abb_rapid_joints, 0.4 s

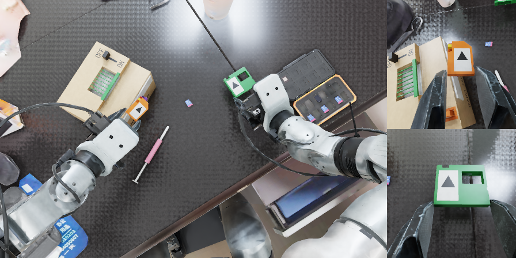R joints -49 -74 103 -3 88 -33 -15, 308 -223 40, 81 20 -55, 22 -98 -2, 53. L joints -81 68 -93 -26 -60 13 11, 316 17 134, 56 -66 -51, -83 -41 -38, 25. Camera 142 -47 720, 19 -6 -98, -35 -94 -1
T_ROB_R: MoveAbsJ [-48.5,-73.9,103.4,-2.6,87.5,-33.3,-14.8], vmax, fine, tool0;
T_ROB_R: g_MoveTo 53.1;
T_ROB_L: MoveAbsJ [-81.0,68.1,-93.2,-25.6,-60.2,13.1,10.7], vmax, fine, tool0;
T_ROB_L: g_MoveTo 24.8;

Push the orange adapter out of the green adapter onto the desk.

T_ROB_R: MoveAbsJ [-45.9,-70.3,103.7,4.3,89.5,-33.6,-12.9], vmax, fine, tool0;
T_ROB_R: g_MoveTo 13.1;
T_ROB_L: g_MoveTo 0.0;
